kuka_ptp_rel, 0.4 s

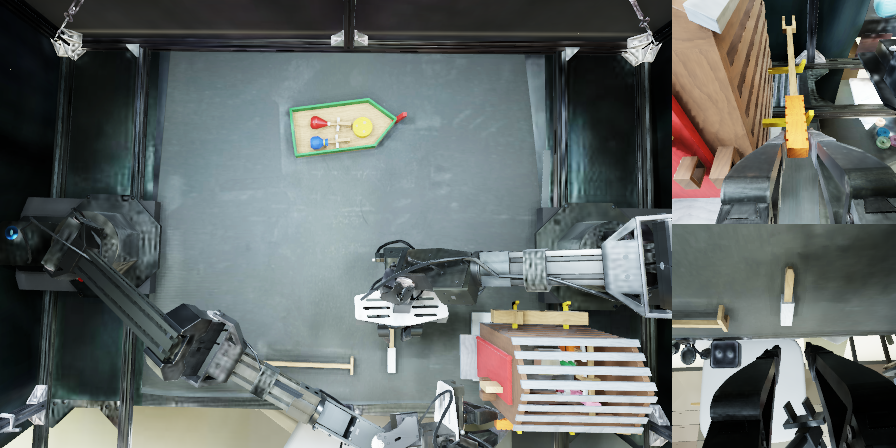R joints 4 15 21 41 59 69, -153 -95 82, -56 -1 -83, 3 -100 -1, 18. L joints -28 64 -59 -114 -33 109, -273 -260 154, 2 -96 -27, -100 -2 -1, 16. Camera -6 -1 870, 7 2 -100, 2 -100 -2

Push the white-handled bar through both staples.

R: PTP_REL {A1 -0.01, A2 0.05, A3 -0.05, A4 -0.04, A5 0.09, A6 -0.13}
R: GRIP(36.1)
L: PTP_REL {A1 -0.19, A2 0.57, A3 -1.04, A4 -0.08, A5 -0.59, A6 0.04}
L: GRIP(28.4)
